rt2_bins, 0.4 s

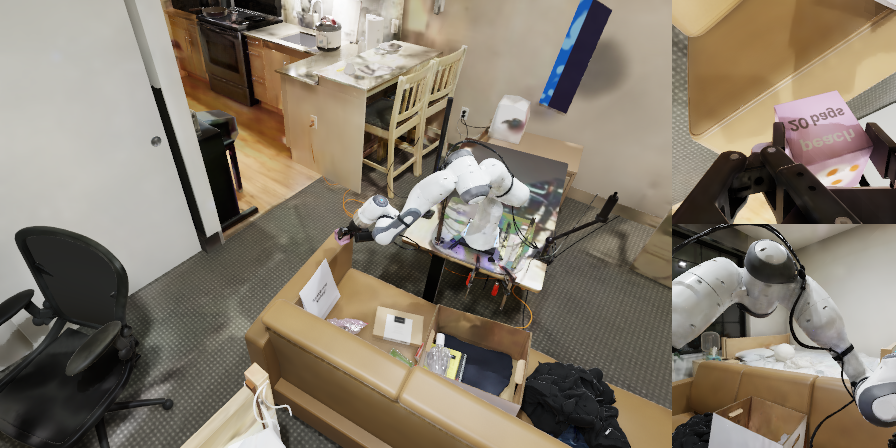R 338 -590 356, -1 -50 -86, 80 -52 29, 61. Camera 1578 46 1680, -65 -36 -66, -48 87 0

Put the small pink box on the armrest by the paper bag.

0 121 107 108 129 128 128 194
